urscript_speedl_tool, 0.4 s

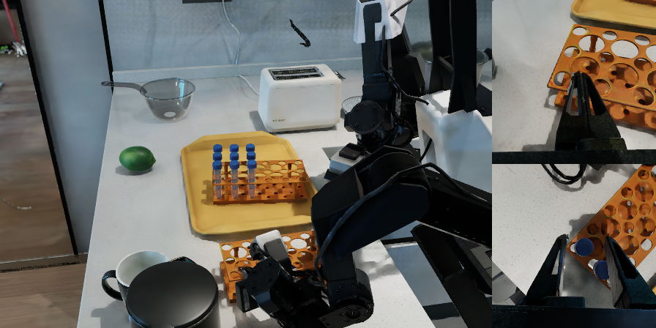R 164 526 678, -41 74 -53, -80 -1 60, 36. L 1 591 629, -46 30 84, 88 4 47, 0. Camera 658, 0 51 86, 100 0 0

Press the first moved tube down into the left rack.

speedl(in_tool([-0.017, -0.005, 0.021, 0.00, -0.02, 0.03]), a=5) # right
rq_move(164) # right
speedl(in_tool([0.000, 0.000, 0.000, 0.01, 0.01, -0.01]), a=5) # left
rq_move(255) # left
